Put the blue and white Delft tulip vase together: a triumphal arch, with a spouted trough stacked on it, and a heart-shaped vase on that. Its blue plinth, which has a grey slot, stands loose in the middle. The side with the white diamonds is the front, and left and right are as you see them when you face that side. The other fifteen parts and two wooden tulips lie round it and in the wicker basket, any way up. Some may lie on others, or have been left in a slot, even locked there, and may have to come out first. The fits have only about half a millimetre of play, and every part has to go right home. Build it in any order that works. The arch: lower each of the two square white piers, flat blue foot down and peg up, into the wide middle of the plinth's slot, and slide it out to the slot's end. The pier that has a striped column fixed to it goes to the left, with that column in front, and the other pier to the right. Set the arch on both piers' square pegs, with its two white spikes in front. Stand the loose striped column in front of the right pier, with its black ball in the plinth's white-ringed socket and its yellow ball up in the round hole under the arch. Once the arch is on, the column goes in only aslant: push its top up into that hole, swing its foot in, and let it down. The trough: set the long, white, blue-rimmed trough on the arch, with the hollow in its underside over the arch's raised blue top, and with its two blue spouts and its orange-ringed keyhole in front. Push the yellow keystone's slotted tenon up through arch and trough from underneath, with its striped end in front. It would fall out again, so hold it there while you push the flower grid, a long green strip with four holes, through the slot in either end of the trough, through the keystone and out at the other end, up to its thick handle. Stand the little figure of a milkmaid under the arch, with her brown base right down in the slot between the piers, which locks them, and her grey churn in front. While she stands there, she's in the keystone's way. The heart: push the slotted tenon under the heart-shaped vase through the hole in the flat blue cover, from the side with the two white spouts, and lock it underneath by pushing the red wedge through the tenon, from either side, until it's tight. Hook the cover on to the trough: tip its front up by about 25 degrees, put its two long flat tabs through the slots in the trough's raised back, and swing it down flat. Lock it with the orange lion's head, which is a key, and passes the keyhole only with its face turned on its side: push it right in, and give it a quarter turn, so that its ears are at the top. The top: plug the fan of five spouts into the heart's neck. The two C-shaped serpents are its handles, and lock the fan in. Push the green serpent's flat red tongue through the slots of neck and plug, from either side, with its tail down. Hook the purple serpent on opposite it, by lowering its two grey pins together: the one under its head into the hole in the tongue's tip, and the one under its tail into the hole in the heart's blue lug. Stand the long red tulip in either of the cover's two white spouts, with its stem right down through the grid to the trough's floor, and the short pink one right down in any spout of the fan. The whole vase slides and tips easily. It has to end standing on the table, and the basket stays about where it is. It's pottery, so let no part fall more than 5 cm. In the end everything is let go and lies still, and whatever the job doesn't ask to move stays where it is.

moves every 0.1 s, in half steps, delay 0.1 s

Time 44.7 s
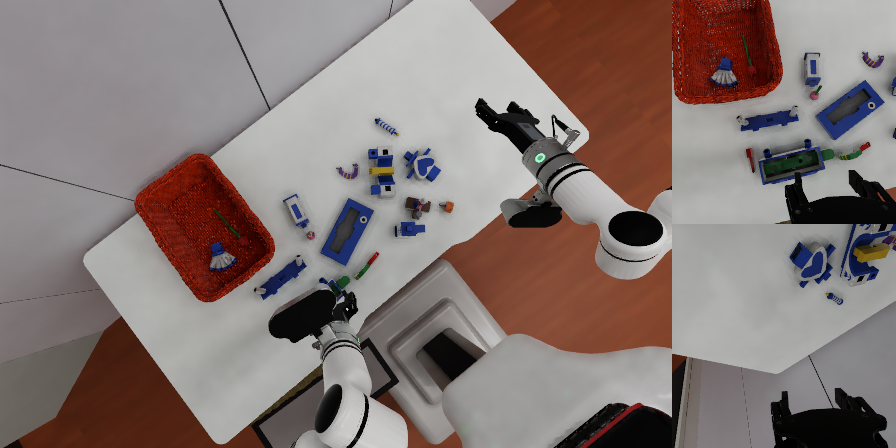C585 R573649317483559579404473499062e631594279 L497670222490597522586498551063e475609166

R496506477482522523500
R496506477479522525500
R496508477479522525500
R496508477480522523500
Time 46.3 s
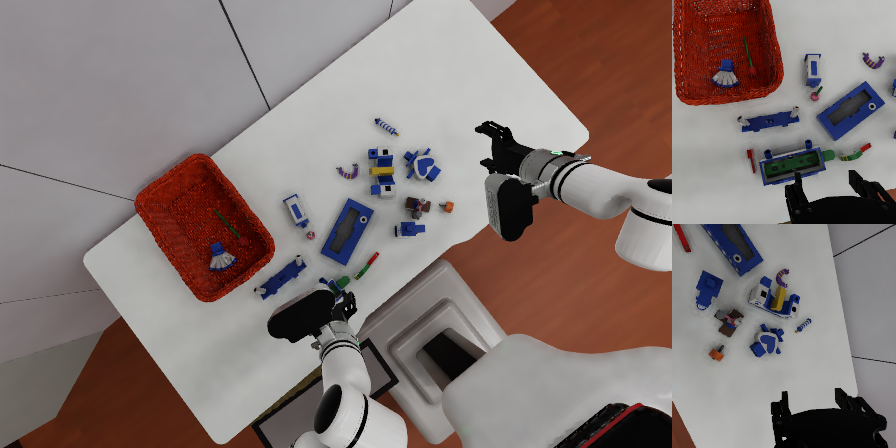C585 R569656299483585551469447579062e627609273 L496669222489597523586498551063e475608166

R493512481484530509500
R492514478484532509500
R492516476484530509500
R492514478482530511500e489492504
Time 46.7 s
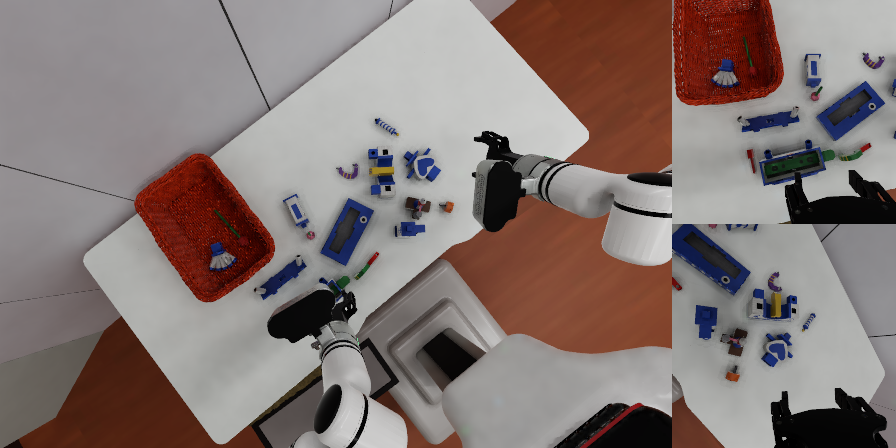C585 R568659294488589543493456589062e622610273 L496669222489597523586498551063e475608166

R494514479482532511500e494486509
R497512485484530509500
R493514481484530509500
R494516477484532511500
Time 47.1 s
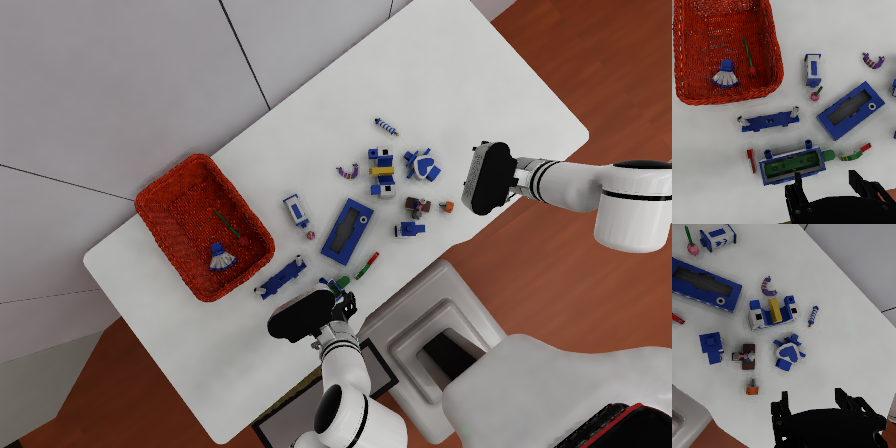C585 R567662289490594533522470593062e620610273 L496669222489597523586498551063e475608166

R494516477482532511500e504494503
R496516477482532509500e509488508
R497510485484530509500
R496506491491516506500
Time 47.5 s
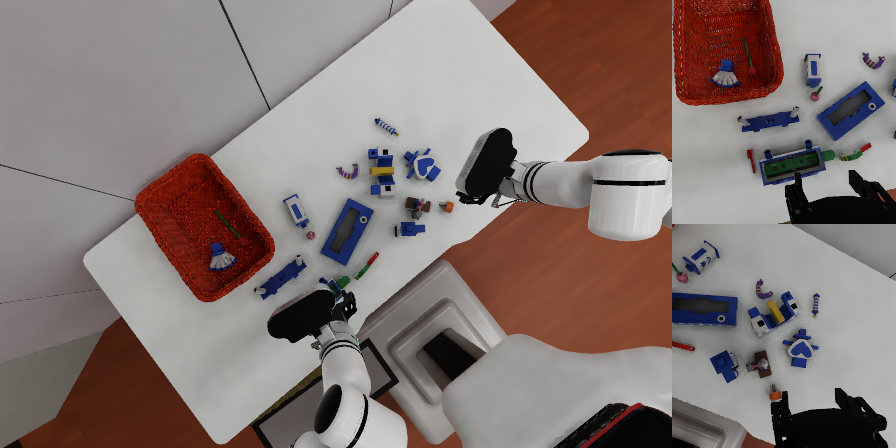C585 R566665285489596524544483588062e620611273 L496669222489597523586498551063e475608166

R498508487491516504500
R497510485489520506500e511492504
R497510485489518506500e517488507
R500504498495510503500
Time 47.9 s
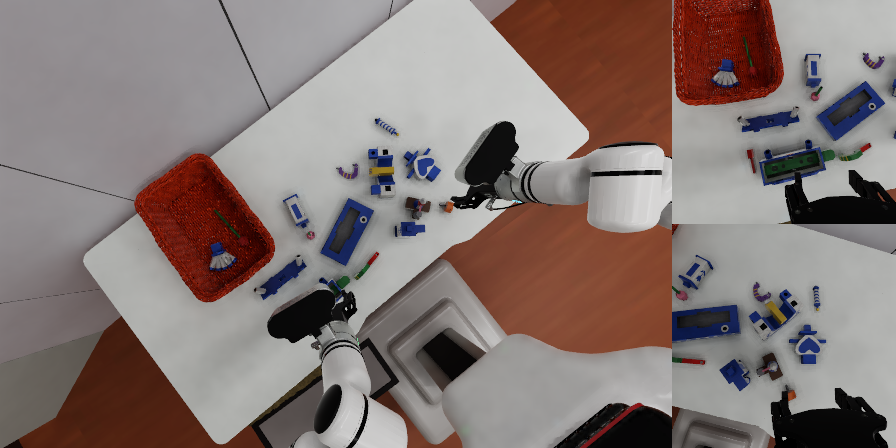C585 R565667282488598518556492582062e620611272 L496669222489597523586498551063e475608166

R501504496495510503500
R499506492493516505500
R496508489491518506500e512498500
R498508489491516506500e513492504
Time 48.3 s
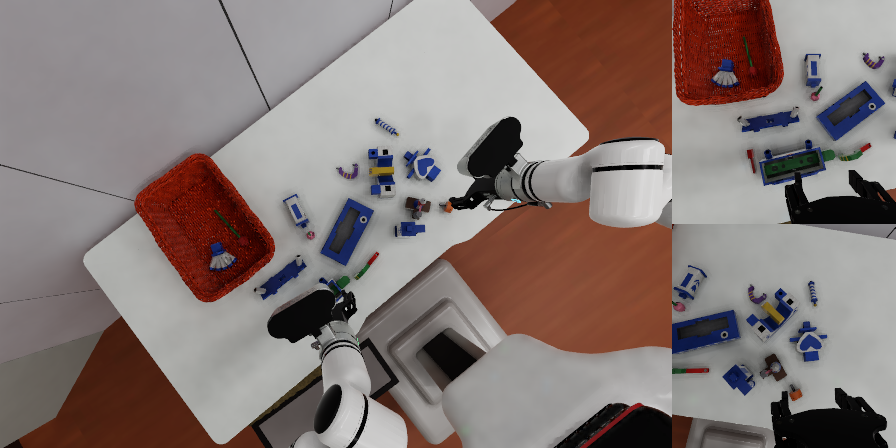C585 R564668280486598515565498576062e622611272 L496669222489597523586498551063e475608166

R502502498496506501500
hold
hold
hold
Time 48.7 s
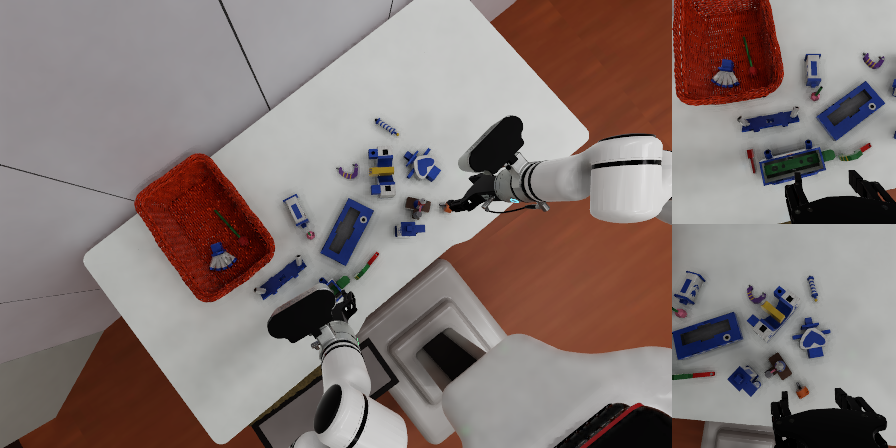C585 R564669279485598513568501573062e623611272 L496669222489597523586498551063e475608166

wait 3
L507514518500518500470
L516528537498534500470
L520532546498534500481
L522532549498536500500
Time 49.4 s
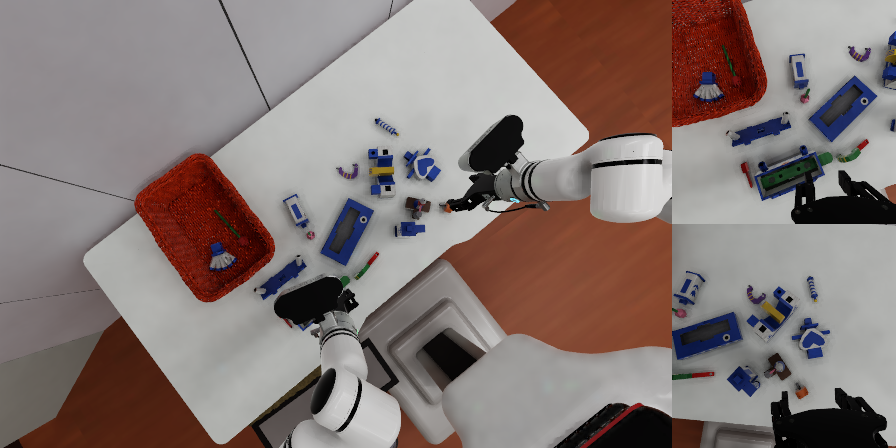C585 R564669279485598513568501573062e623610272 L498673227492597523593499536035e476608167

L524532547498538498500
L524532547498536498500
L524534547500536498500
L526532547500536498500
